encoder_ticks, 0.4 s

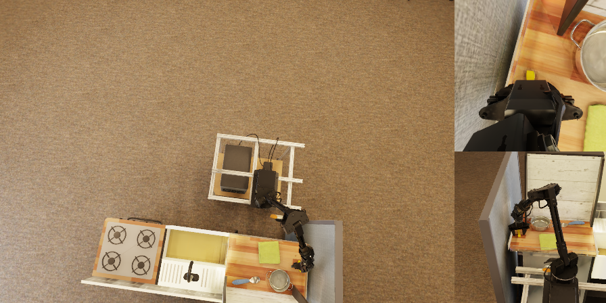R joints 38 25 22 -6 30 28, 292 210 15, 26 8 -96, 27 -96 0, 38. Camera 139 -169 1438, -25 -3 -97, -14 99 0
2483,2333,2294,1975,2388,2364,38

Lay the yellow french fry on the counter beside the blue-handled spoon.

2483,2339,2294,1973,2388,2365,0
